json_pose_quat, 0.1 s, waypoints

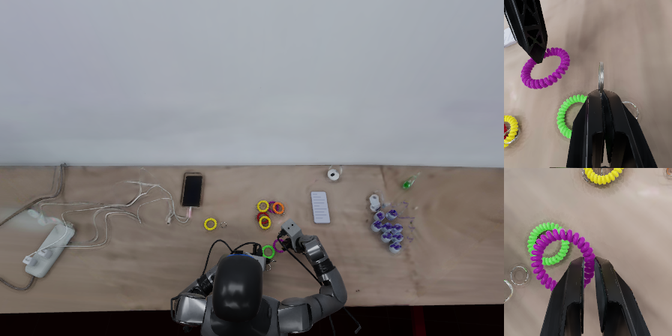R 282 -140 66, 28 47 -84, 70 -70 -15, 7. L 211 -79 55, 21 -83 -52, -93 0 -37, 1. Camera -92 -14 1211, 52 2 -85, 6 -100 2
{"right": {"position": [0.282, -0.140, 0.066], "rotation": [0.173, -0.892, -0.350, -0.227], "gripper": 0.007}, "left": {"position": [0.211, -0.079, 0.055], "rotation": [0.209, 0.551, -0.674, 0.446], "gripper": 0.001}}

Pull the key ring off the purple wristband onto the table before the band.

{"right": {"position": [0.276, -0.175, 0.038], "rotation": [0.138, -0.878, -0.447, -0.106], "gripper": 0.000}, "left": {"position": [0.201, -0.135, 0.041], "rotation": [0.021, 0.418, -0.812, 0.408], "gripper": 0.000}}
